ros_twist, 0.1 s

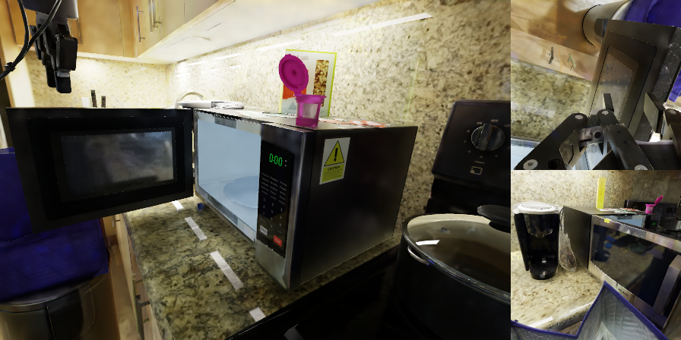R 424 151 335, 0 22 -98, -13 97 22, 36. Camera 318 -450 328, 71 65 -28, 68 -73 5

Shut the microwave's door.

twist: {linear: {x: -0.005, y: 0.111, z: -0.001}, angular: {x: -0.20, y: 0.00, z: -0.70}}
gripper: {position: 0.022}
